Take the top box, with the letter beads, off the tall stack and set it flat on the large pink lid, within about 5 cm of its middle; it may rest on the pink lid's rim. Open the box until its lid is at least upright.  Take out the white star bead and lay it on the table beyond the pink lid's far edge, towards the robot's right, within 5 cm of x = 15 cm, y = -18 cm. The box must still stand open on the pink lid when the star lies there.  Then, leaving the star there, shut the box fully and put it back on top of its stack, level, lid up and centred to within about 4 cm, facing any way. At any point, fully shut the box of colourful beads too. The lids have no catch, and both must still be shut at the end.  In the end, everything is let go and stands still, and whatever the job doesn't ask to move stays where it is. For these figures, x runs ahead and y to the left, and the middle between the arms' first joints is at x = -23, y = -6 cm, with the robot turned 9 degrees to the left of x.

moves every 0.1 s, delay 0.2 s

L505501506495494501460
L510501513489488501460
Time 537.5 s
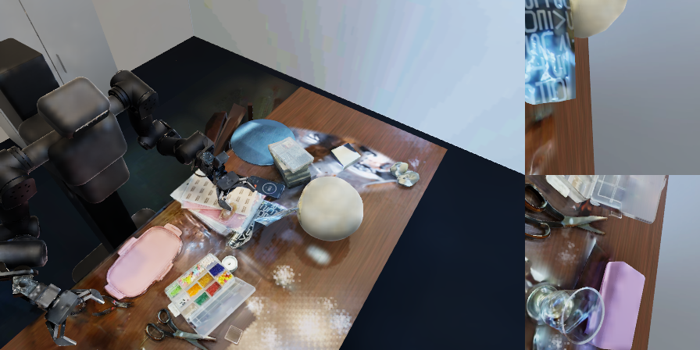C551 R390745312577558472465501406107e303740384 L489742415571525434432501427107e383742500

L511505517487486502460e483499496
L510506518488486503466e489498501
L510506517489486502478
L511505516488486502489
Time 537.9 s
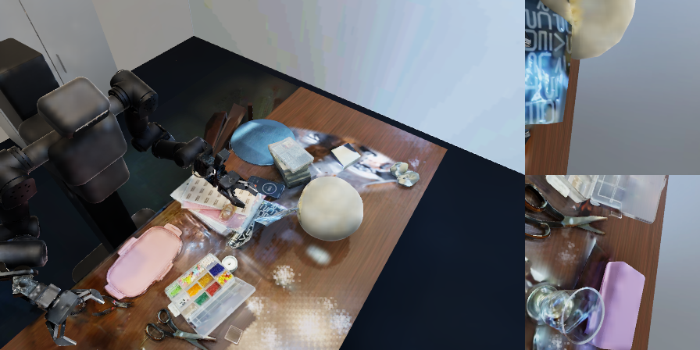C551 R390745312577558472465501406107e303740384 L493742420582516445447486417055e378742496

L511506516488486502500e496500496
L511504517488485502500e502500502
L509505514488487502500
L510505513488487502500
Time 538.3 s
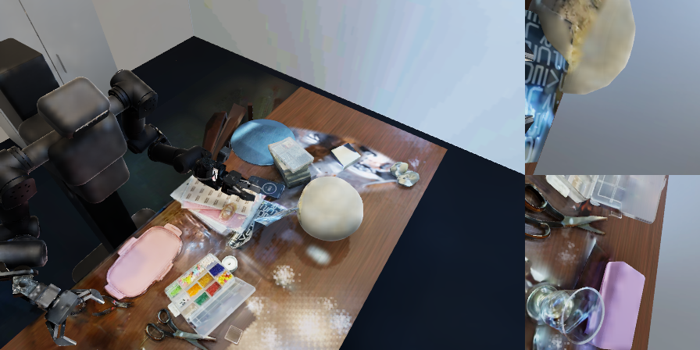C551 R390745312577558472465501406107e303740384 L498743428592509462466469411044e375742494

L511504514488486502500e508502497
L510503513488487501500e511502498
L510503513488487501500
L511503513488487501500
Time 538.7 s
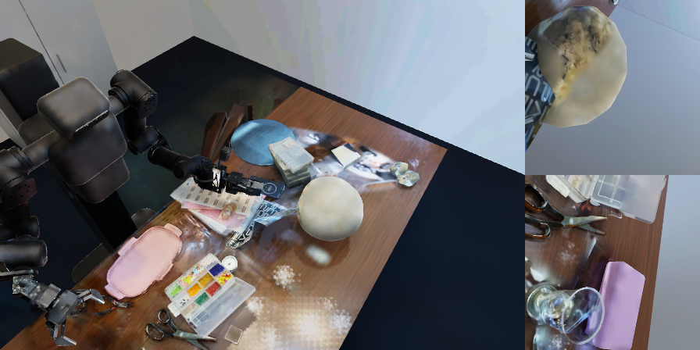C551 R390745312577558472465501406107e303740384 L502744435598505480485452413044e377743492

L511502513487487501500e515503492
L511502513487486502500e518503493
L511502512488487501500
L511501511488487501500
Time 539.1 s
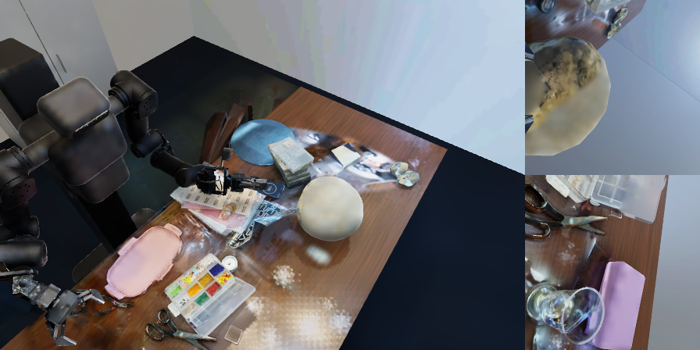C551 R390745312577558472465501406107e303740384 L507745442600506501504437423044e381744488

L511503513488486502500e520502489
L512501512488487501500e523502490
L512500512488487500500
L511500513487486501500
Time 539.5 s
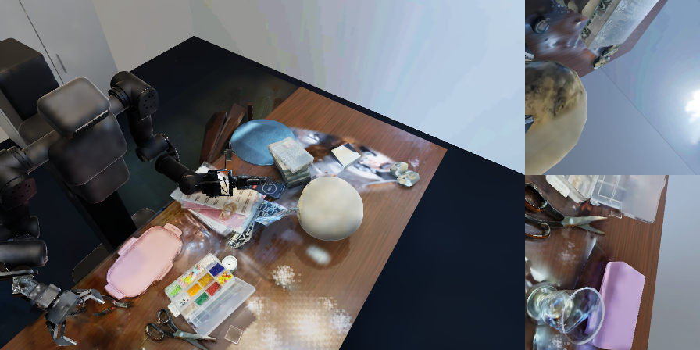C551 R390745312577558472465501406107e303740384 L511747448598509519519424437044e388745483

L511502512488487501500e523499487
L510500509491490500500e522499492
L508499507493492500500
L505499504496496500500
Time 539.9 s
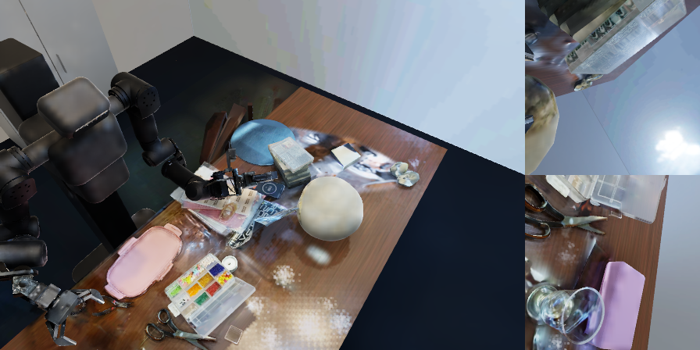C551 R390745312577558472465501406107e303740384 L515747454592515535530416455044e396745478

L504501504496496501500e515498504
L504501506495495501500e519498505
L506497504496495499500
L505500504496495500500
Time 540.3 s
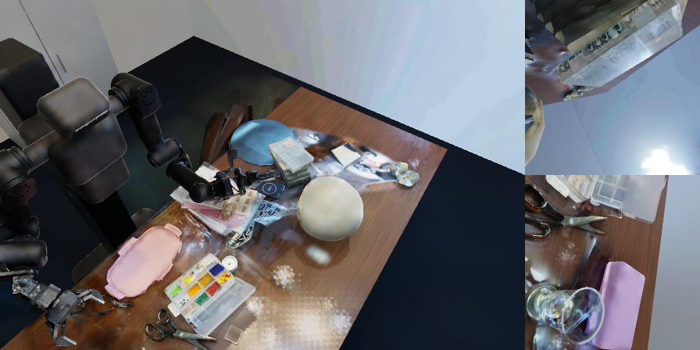C551 R390745312577558472465501406107e303740384 L516748456589518541534413464044e401744477

L504501505495494501500e517497500
L503500504496496500500e519497508
L504497499
hold
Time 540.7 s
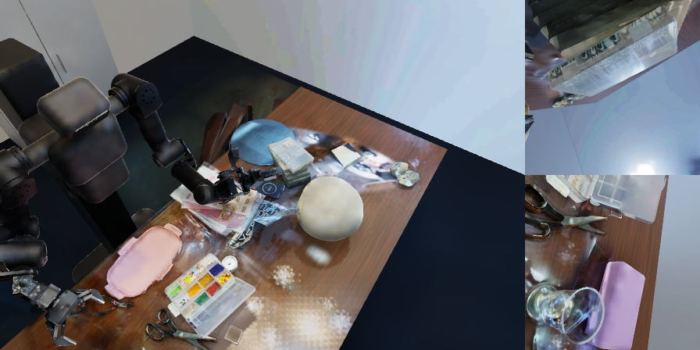C551 R390745312577558472465501406107e303740384 L518748458586521546536411472044e406743476

hold
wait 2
L504502503496497496500
L507505505492494491500
L508508504490493489500
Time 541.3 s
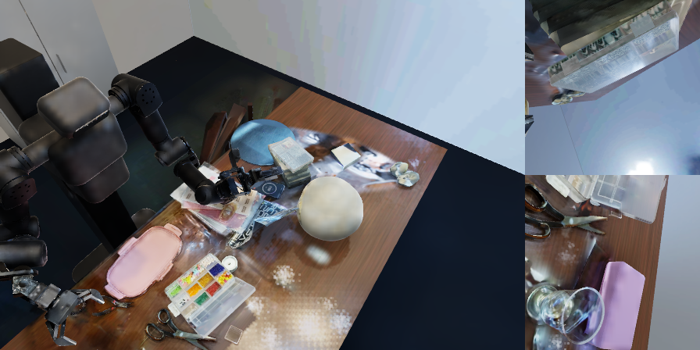C551 R390745312577558472465501406107e303740384 L519748458586519547534410474044e409742475

L508508504490493489500e520492486
L508506504490493489500e521492487
L511501502492495488500
L509504502491495489500
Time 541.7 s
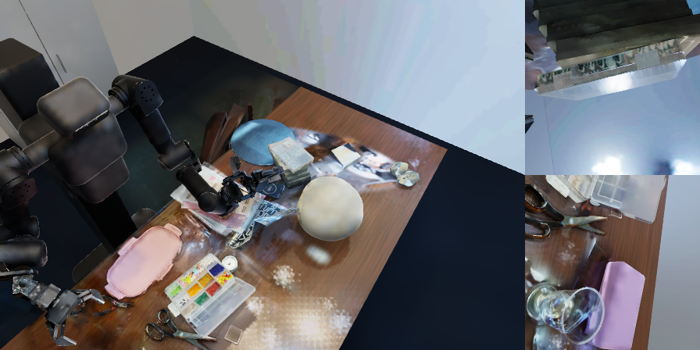C551 R390745312577558472465501406107e303740384 L522752462584512553520402491044e414740468

L508505504491494491500
L505503504494495495500
L505501503497498498500
L506501504
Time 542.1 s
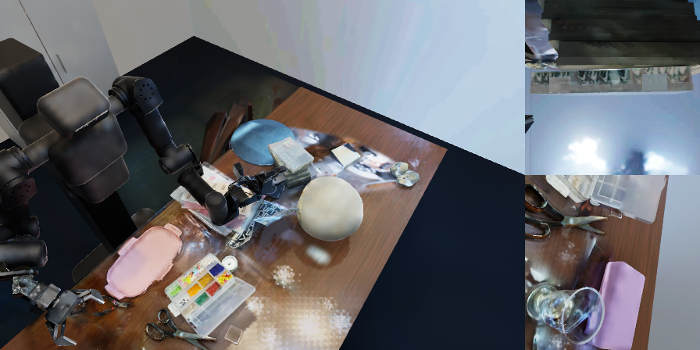C551 R390745312577558472465501406107e303740384 L525753463581507558507400503044e416738463

L506501504
L506501505
L507501505e509498505
L506500505499499499500e509498506
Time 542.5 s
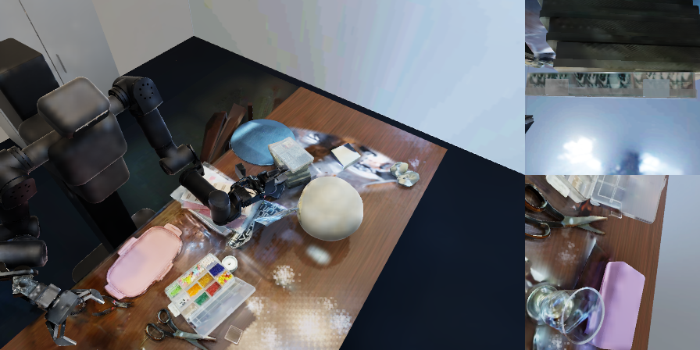C551 R390745312577558472465501406107e303740384 L527754464581507558506400503044e418737462

L504496502
L501498499
hold
hold
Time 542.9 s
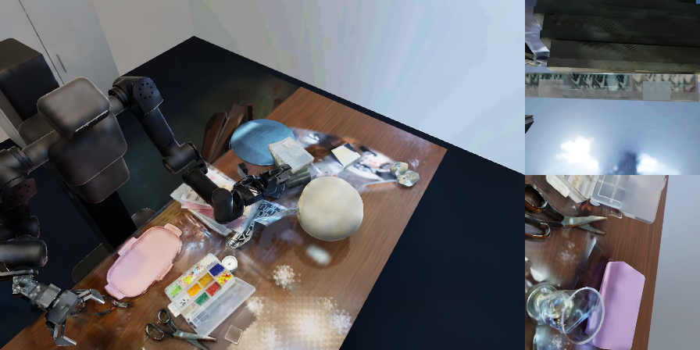C551 R390745312577558472465501406107e303740384 L529754465581507559506400504044e420737463

hold
L509501505
L517501510
L514499511
L510499508
L511501507
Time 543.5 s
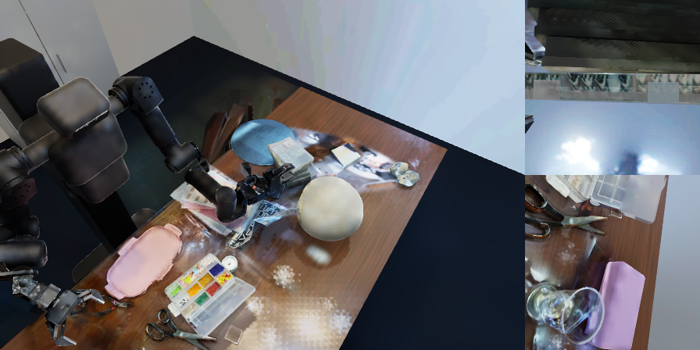C551 R390745312577558472465501406107e303740384 L533754468581507559505400504044e422736464

L508500506501500500484
L502499503501500500484
L500499500500500500461e504500506
L499498500500500500469e504500507
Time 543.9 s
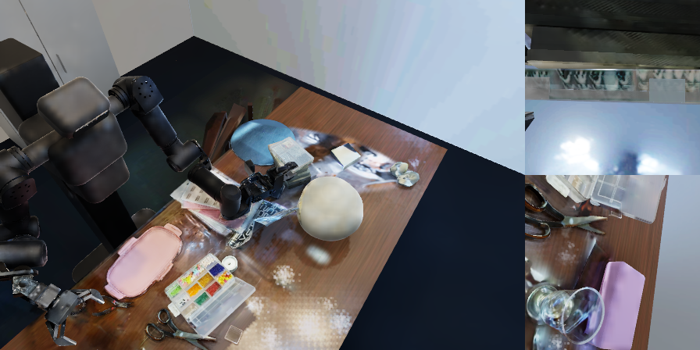C551 R390745312577558472465501406107e303740384 L535754470581507559506400504031e424735464

L500495499500501499476
L500498499500501500476
L500496500500500500477
L500493500
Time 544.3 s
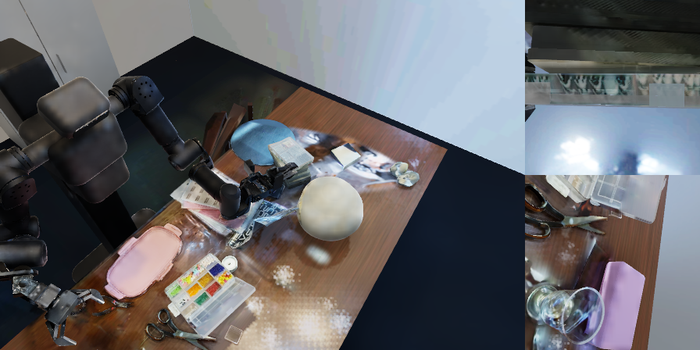C551 R390745312577558472465501406107e303740384 L535754470581507558506400504024e425735466

L500486499
L500480499
L501485498
L501493499
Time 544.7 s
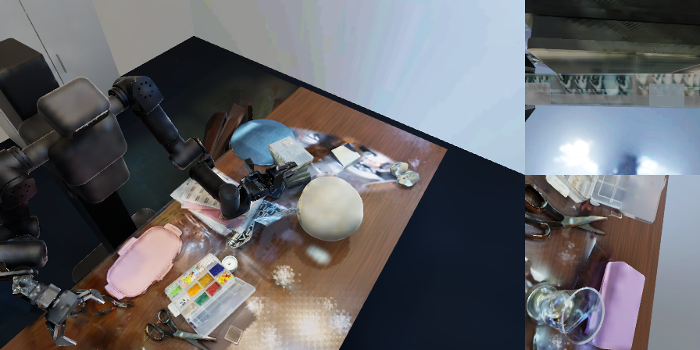C551 R390745312577558472465501406107e303740384 L535750470580508559507400505023e426735467

L500497499
L500497500
L501498500
L501498500
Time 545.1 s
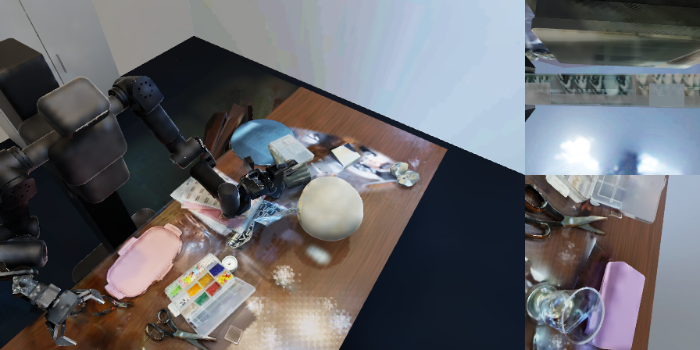C551 R390745312577558472465501406107e303740384 L535749469581508559506400505023e426735468

hold
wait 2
L489489501500505500490
L478479503500509501490
L478483504501509500490
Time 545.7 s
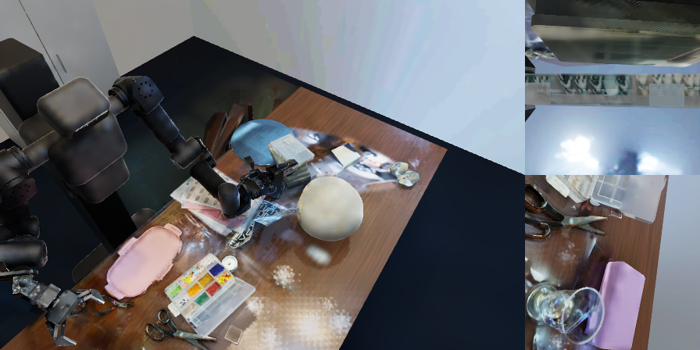C551 R390745312577558472465501406107e303740384 L534747469582508557506400505023e425735472

L477486497501512500490e475511535
L474484494500515501490e466512536
Re493497495 L473493494499516502490
Re492497494 L476496489500517501490
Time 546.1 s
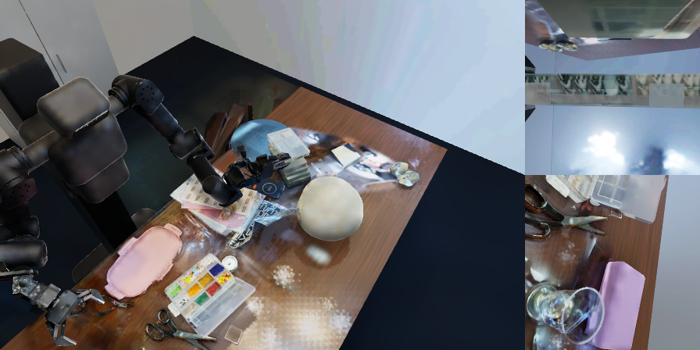C551 R390745312577558472465501406107e303740383 L524738468591508541507400504023e419739488

R497500499 L477497483501518501490e472500535
L478497481501519500490e472498534
R500502507500494501460 L477499484500518501490
R500504513500489502460 L476498483500518501490
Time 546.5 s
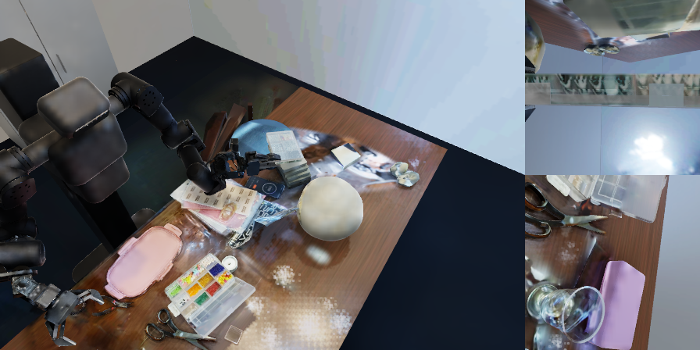C551 R389745312576558472465501406107e300739382 L516736460598508516508400501023e408739503

R496506513500487503460 L475497480500519500490
R496506514500487503465e473486486 L473498478501519500490
R495507512499488504478e474485485 L472499478501518500490
R495507511499489504489 L472500477500517500490e486487524
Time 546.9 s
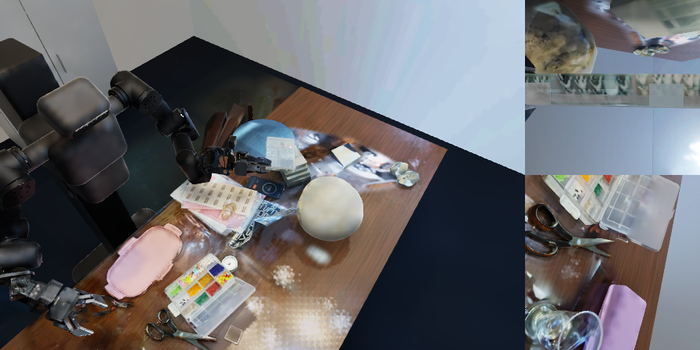C551 R390746318579559487483500401056e295736380 L506734451599508489508400499023e402735516

R497505508500493503500 L481501485500511501490e489492514
R498504507500493502500 L481502486500510501490
R498504510500490502500 L476500480500513500490
R497505509500492502500 L478501481501511500490
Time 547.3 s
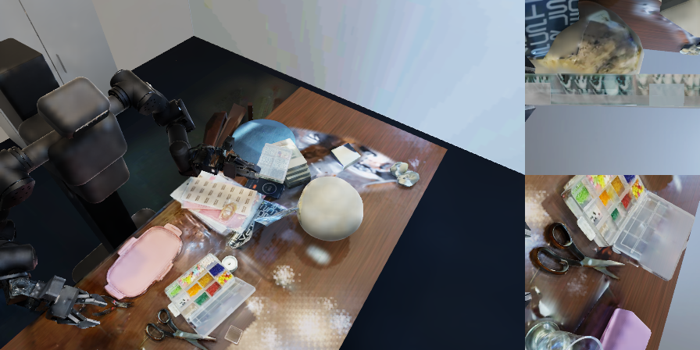C551 R389748322578562496497498400045e288732376 L497734443595508469508400498023e398730525

R498504508500492502500 L477502481501511501490
R498504510500491502500 L474502477500514501490
R498504508500492502500 L475502479500513500490
R498504510501492502500 L474503480500512500490e495494508
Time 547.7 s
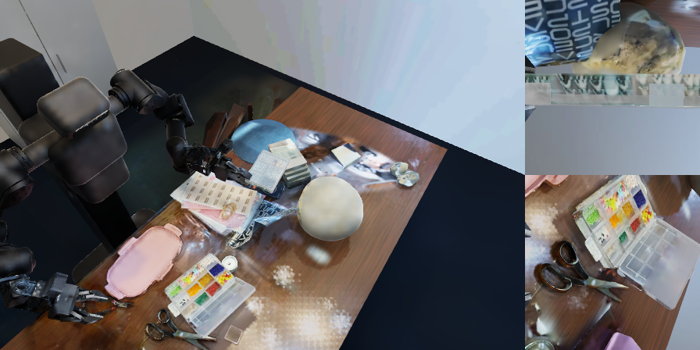C551 R388749326576565506510498401045e285729373 L487734433587509452508400496023e398726530

R499504510500491502500 L471504478500513501490e495494507
R499504509500491502500 L474504482500511501490
R499504509501491502500 L473503483501511501490
R499504510500491502500 L470505481501513501490
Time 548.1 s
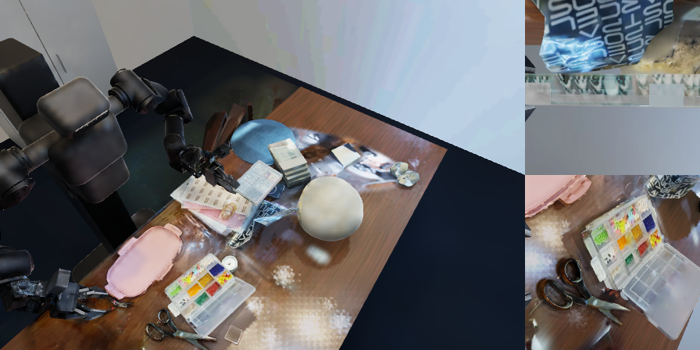C551 R387750330573567516523498403045e282726370 L477735425578508438506400495023e398723533

R499503510500492502500 L470505481500513501490
R498503510500492502500 L469506483501512501490
R499503509500492501500 L467507484501512501490
R499504510501491502500 L466507483501512501490e499497503
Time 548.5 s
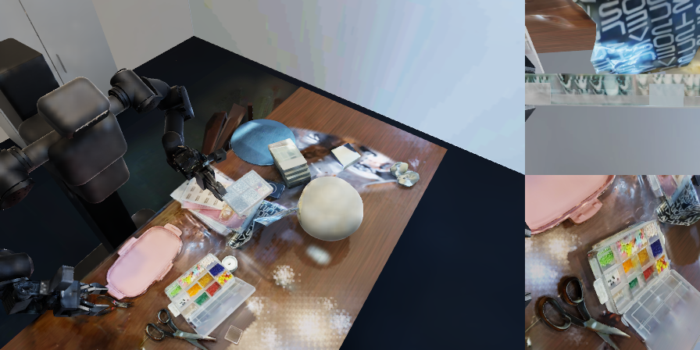C551 R386751334568569524535498406045e280724366 L465737417565510425506400492023e399720536

R499503506501495501500 L480504490500507501490e497499501
R500502505500495501500 L481505492500507501490
R499502508500493501500 L472507488501510501490
R499502509500492501500 L466510486502511501490
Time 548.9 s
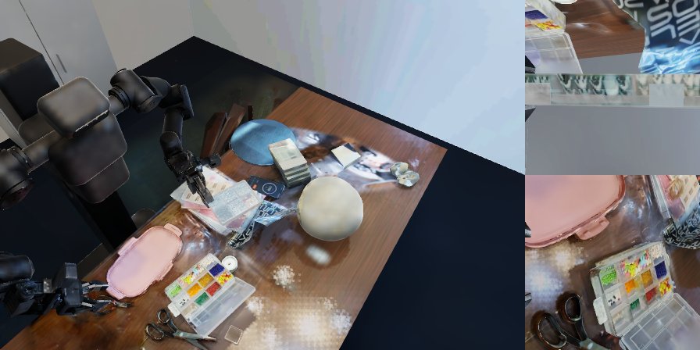C551 R386753337564570531544499410045e280722363 L455739412555510417505400491023e400719537

R500502505501495501500 L478506491501507501490
R500502506501495501500 L479506491501508501490
R500502508500493501500 L471507489501510501490
R500502509500492501500 L466509487501512501490e499502498
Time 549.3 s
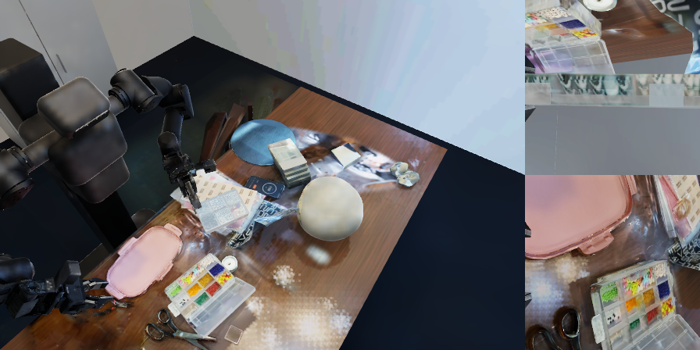C551 R385754340559572537553500415045e279720360 L444742407543512411505401489023e401718537

R500501505500495501500 L479506492500507501490
R501501505500495501500 L481506495500506501490
R500501508500492501500 L471509493501510501490
R500502509500492501500 L466511492502512501490
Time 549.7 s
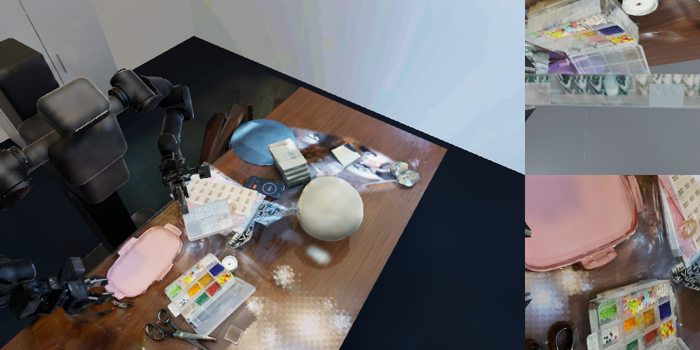C551 R384755344553573542561501421045e279718357 L433744403531513406504401487023e401719537

R500502509501492501500 L468511494502511501490
R500502510501491501500 L467512496502511502490
R501502508500492501500 L468512497502511502490
R501501509500492501500 L468513499502511502490
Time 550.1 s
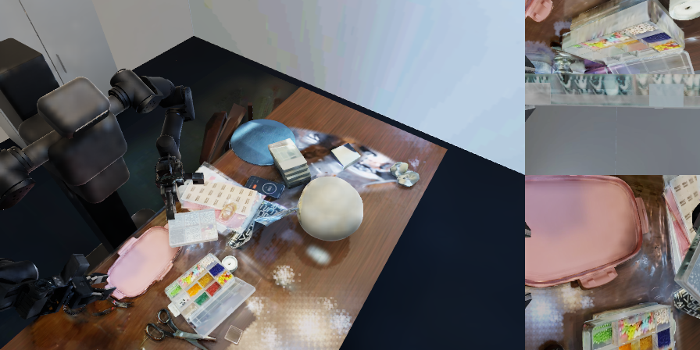C551 R383756348546574549571503430045e280716353 L419749400515516402503401484023e403719536

R500501509500491501500 L467514501502511502490
R500502508500491501500 L469514502502511502490
R500502508500492501500 L469514502502511502490
R501502509500492501500 L468515503502510502490
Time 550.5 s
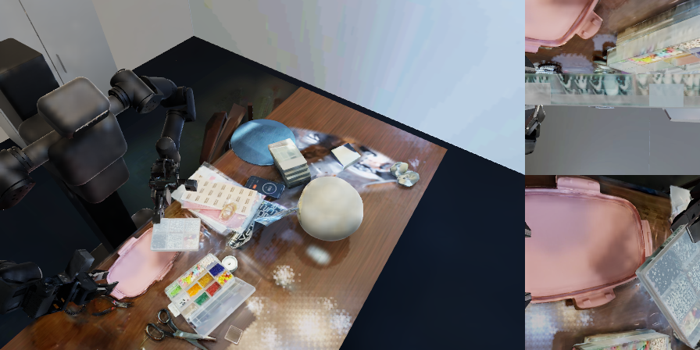C551 R383757352537576554580504440045e282715348 L405755400498519402503402481023e405719536

R501501509501492501500 L469515503502510502490
R500501509501491502500 L469514503503510502490
R500501509500491501500 L470513503502510502490
R501501508500493501500 L471513503502510502490
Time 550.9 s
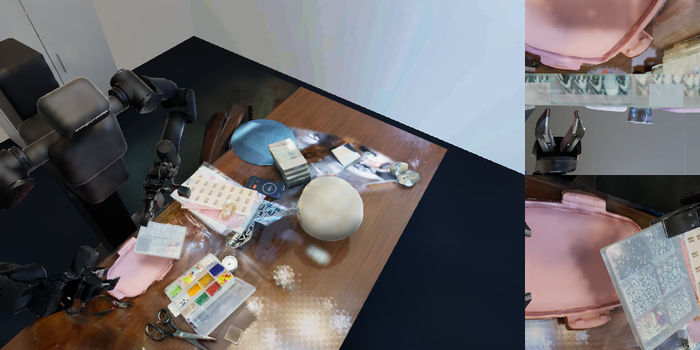C551 R382758356527576558587507451045e284713344 L393761401483523404501403477023e406720535

R502500505501496501500 L483508501501506501490e495505496
R502500503500497500500 L486506500501504501490e494505497
R501500504500496500500 L486507501502504501490
R501500504501496500500 L484507502502505502490
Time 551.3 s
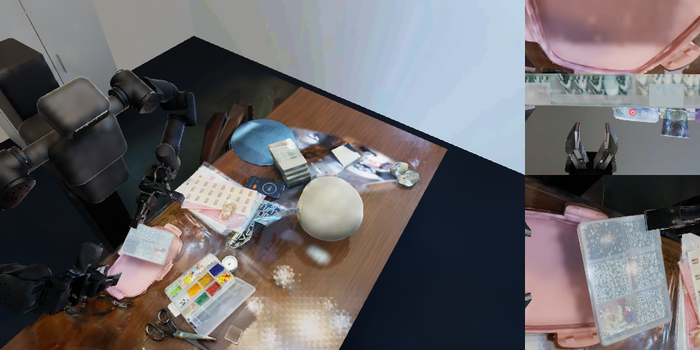C551 R382759358521577560590508458045e286713341 L384765402473524407500403475023e406722533

R502499503 L488504501501504501490
R502499502501499500500 L490503500500503501490
R501499503501498500500 L491503500
R501499502 L493502500500502501490
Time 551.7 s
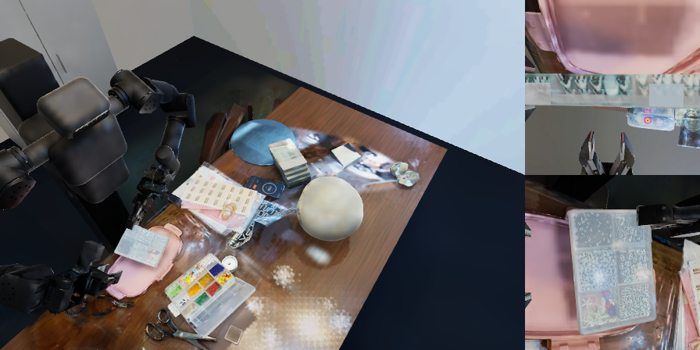C551 R381759360517577561592509463045e287712340 L379768403467526409499404473023e405723532

R502499501500499500500 L494501500
R502499501e501493493 L495501500501501501490
R502499501e501493493 L493502500501502501490
R501499501501499500500 L493501500
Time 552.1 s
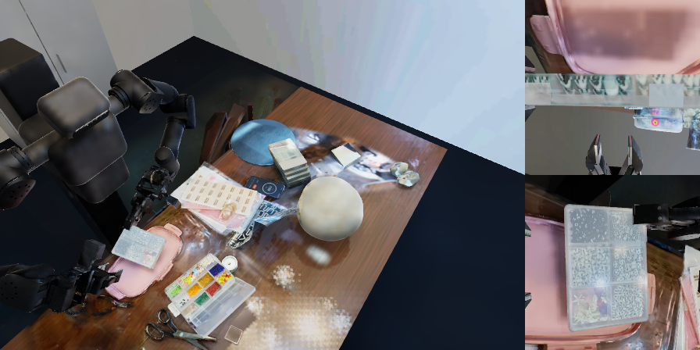C551 R381760360515578561593509465045e288712339 L377769403465526410499404473023e405724531

R501499502 L496500499
L498500500
hold
hold
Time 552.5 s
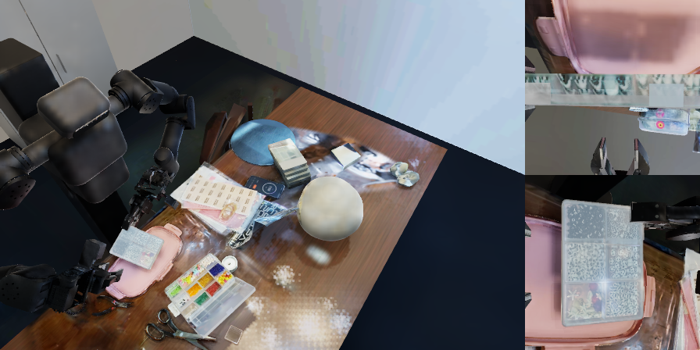C551 R381760361514578561594510466045e289711338 L375769403463526411499404472023e405724531

hold
hold
hold
hold
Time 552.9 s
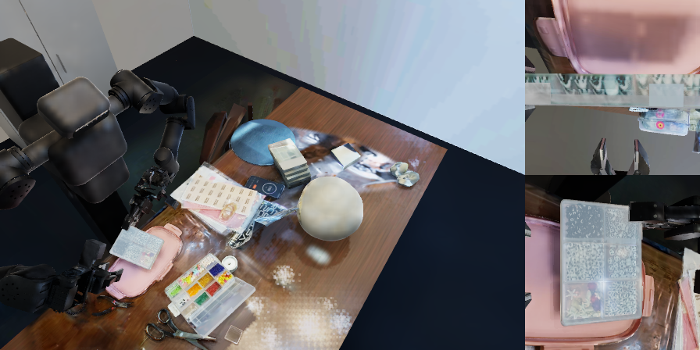C551 R381760361514577562594510466045e289711337 L375769403463526411499404472023e405724531

L500509499
L500518499
L500514499
L500508499
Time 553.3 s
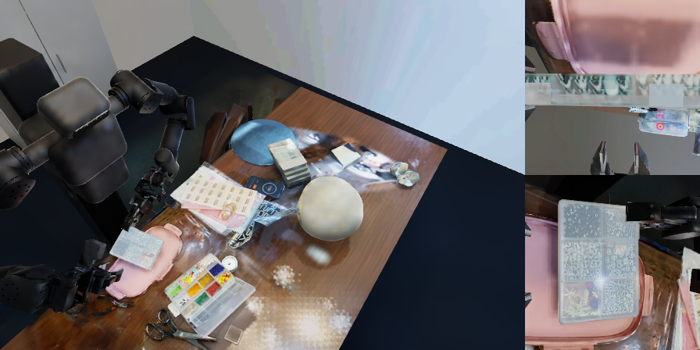C551 R381760361515577562594510466045e289711337 L375773403463526411499404472023e405725530

L501506499
L500504498501501500519
L499502497502501499519
L499506499505501497516
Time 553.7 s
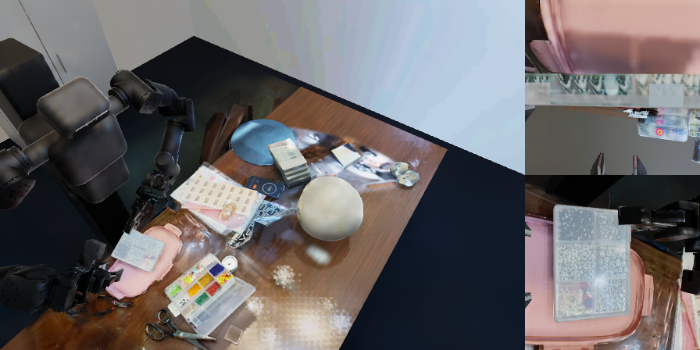C551 R381760361515577562593510466045e289711337 L375775403463526411500404472025e404726529

L499508500507501497505
L500505499504500498500
L500504499503500498500
L500507500505501498500
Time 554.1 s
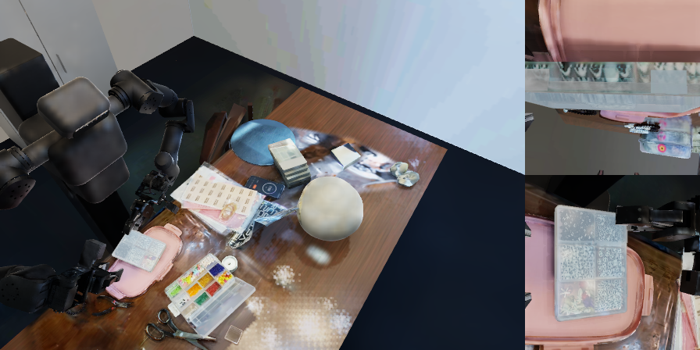C551 R381760361515577562593510466045e289711337 L375778403463533413496406465042e404727528

L500507499505501498500
L500505499504500498500
L499505499503500498500
L499504500
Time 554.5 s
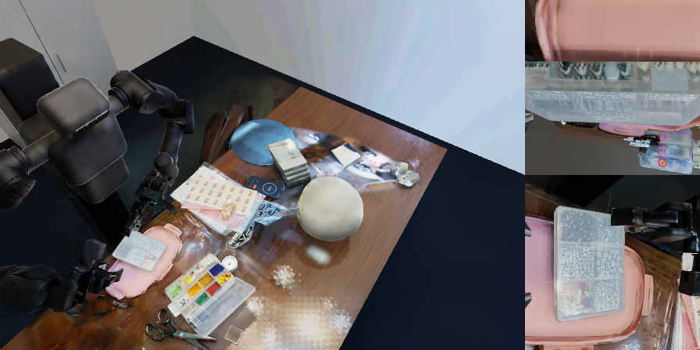C551 R381760361515577562593510466045e289711337 L375780403463540416494409459042e404727527

L500503500
L501503500
L501502500
L501502500
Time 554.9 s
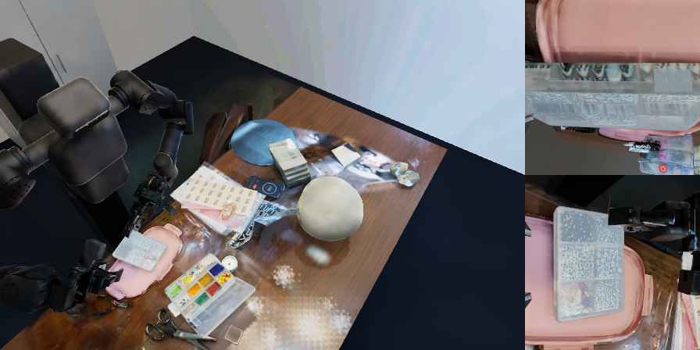C551 R381760361515577562593510466045e289711337 L374781402463541417493410458042e404727527

L501502500
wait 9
R501508505501500499500 L503498507
R503516510 L506495513
R502520514503501499500 L507491516
R503519515503501498500 L507489515
R502520515503501499500 L514484506503499495513
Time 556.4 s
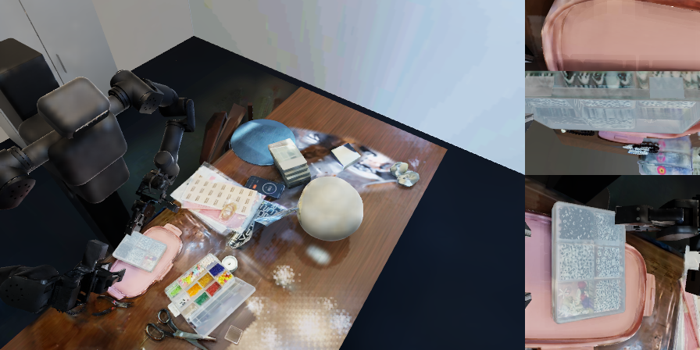C551 R383764363516576563594508466045e289713339 L376780407464543417492410457042e406725530

R502520516503500500500 L522480497507497489513
R503518514503500499500 L522482487506497489509
R504514511 L518492485504498492500
R502512509502500499500 L516495484502498494500
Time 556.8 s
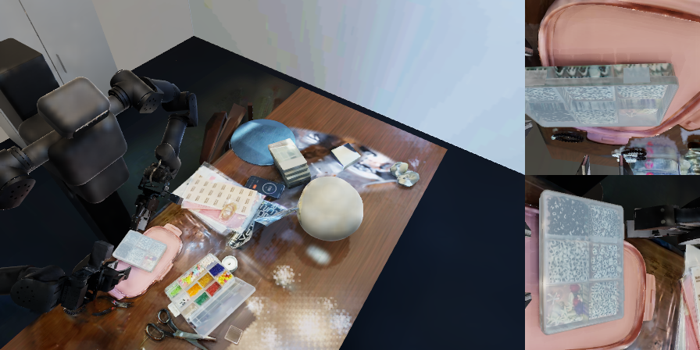C551 R383772369518574565593508465045e289716342 L384776407472555421483416448054e408722532

R502506506 L509495490501499496500
R501505505 L507495492501499497500
R502506505 L507496492501499497500
R502506505 L507495491500499497500
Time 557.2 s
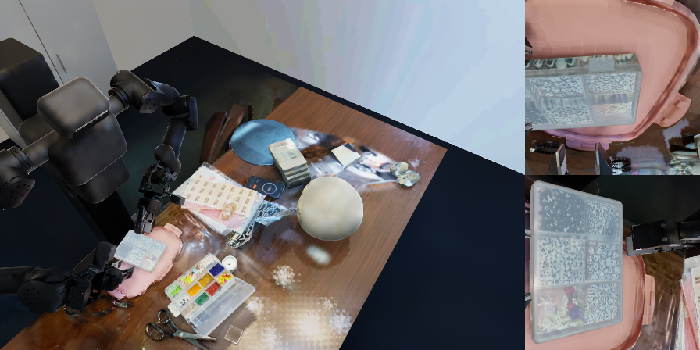C551 R384776371519572566593508465045e290718344 L389777404478560423478420444055e408725529

R502504504501501500500 L505496493500500498500
R502503504 L504496494501500498500
R501504504501500499500 L503497495
R501504503 L502496495500500499500
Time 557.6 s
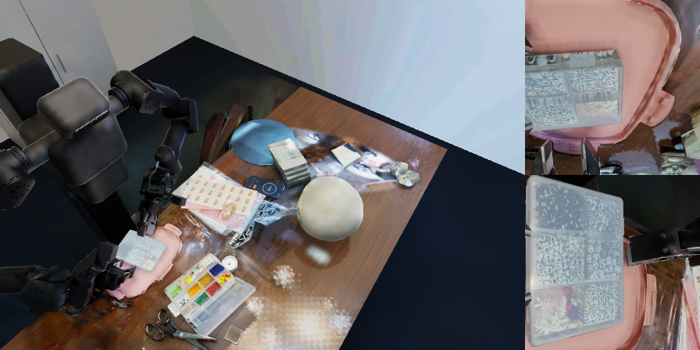C551 R384777372519572567593508465045e290719345 L392776401482563424476422442055e408727527

R500504503 L502497496
R501503504 L502497496500500498500
R501502503 L500498497e495503498
R501501502 L498497498
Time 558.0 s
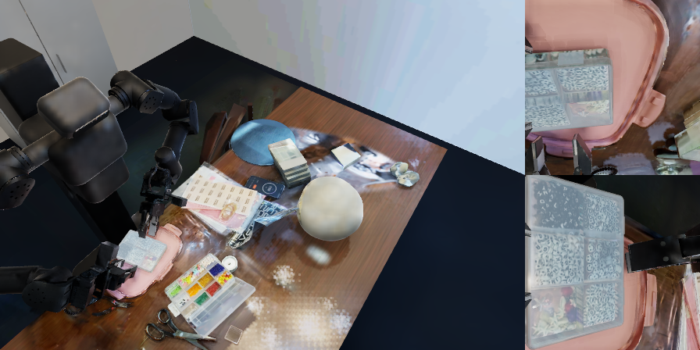C551 R385779373519572567593507465045e290720345 L394776400484564425474424441055e408728525

L498497499
L499497499
L498497499
L498497499
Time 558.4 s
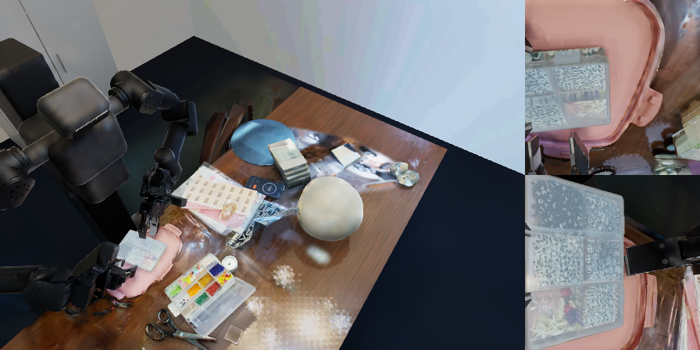C551 R385779374519571567593507465045e291720346 L394776399484564425474424441055e407728525

L499498500
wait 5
R501502502 L499499497
R501504504 L498499495
R501504504 L497499493
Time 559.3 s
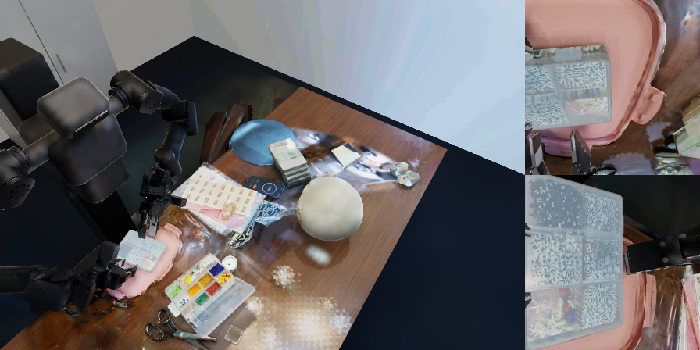C551 R385779374520572567593507465045e291721346 L394776399484564425474424441055e407729524

R501503503 L497501494
R501502502 L499495495
L499489497
L499483495
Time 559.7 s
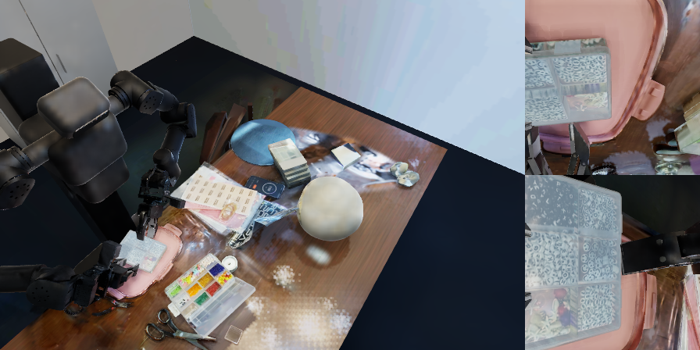C551 R385781375520572567593507465045e291721346 L393775397484564425474424441055e407730523

L499481494
L498480492
L498479491
L499484496
